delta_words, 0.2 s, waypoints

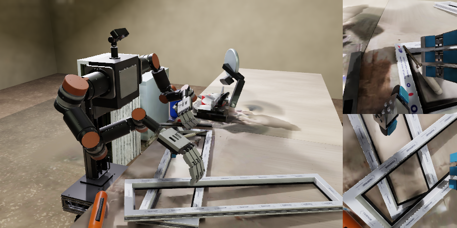R 32 695 1245, -25 95 17, -37 -25 90, 141, tips -101 -33 150, -163 -199 128, -134 -218 125, -104 -235 124. L 129 785 1959, 60 79 15, 31 -6 -95, 47, tips -101 62 138, -105 124 139, -76 136 136, -47 148 130. Camera 863, 0 34 94, 100 0 0

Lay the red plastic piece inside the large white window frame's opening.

R right 0 open 1t499500500i500500500m500499500r501501500 L left 9 down 8 away 69 tipnear 6 ccw 8 tipleft 6 open 16t500498501i496507502m496507503r496507503
